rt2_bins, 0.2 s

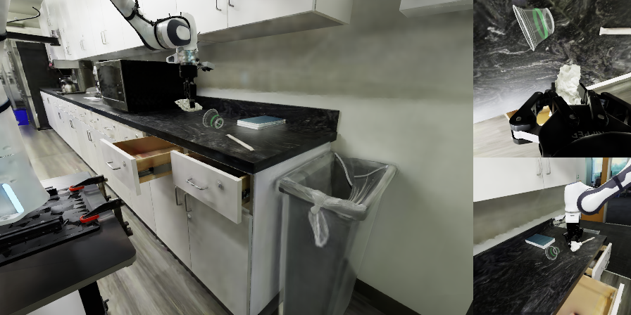R 622 159 128, 1 1 -100, -33 -95 -1, 50. Camera 87 -737 248, 63 70 -34, 74 -67 1

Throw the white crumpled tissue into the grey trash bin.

0 128 128 129 128 128 128 227
